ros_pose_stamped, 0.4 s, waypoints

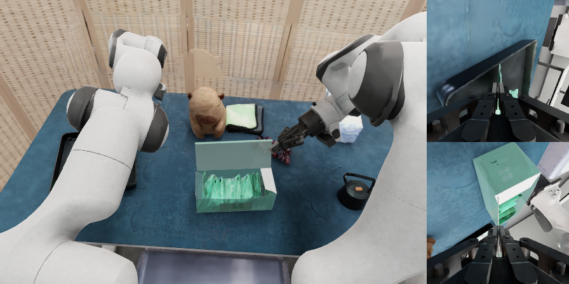R 457 -175 153, -38 79 -49, -85 -8 52, 2. L 575 315 78, -76 19 -62, -65 -10 76, 1. Camera -129 15 832, 66 0 -75, 4 -100 3
right_pose: {position: {x: 0.4569, y: -0.1750, z: 0.1531}, orientation: {x: -0.548, y: 0.667, z: 0.490, w: 0.120}}
right_gripper: {position: 0.0018}
left_pose: {position: {x: 0.5750, y: 0.3154, z: 0.0777}, orientation: {x: 0.640, y: -0.634, z: -0.374, w: 0.221}}
left_gripper: {position: 0.0014}

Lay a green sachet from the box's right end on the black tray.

right_pose: {position: {x: 0.4599, y: -0.1809, z: 0.1573}, orientation: {x: -0.548, y: 0.667, z: 0.491, w: 0.120}}
right_gripper: {position: 0.0319}
left_pose: {position: {x: 0.5798, y: 0.3112, z: 0.0819}, orientation: {x: 0.640, y: -0.634, z: -0.374, w: 0.221}}
left_gripper: {position: 0.0195}
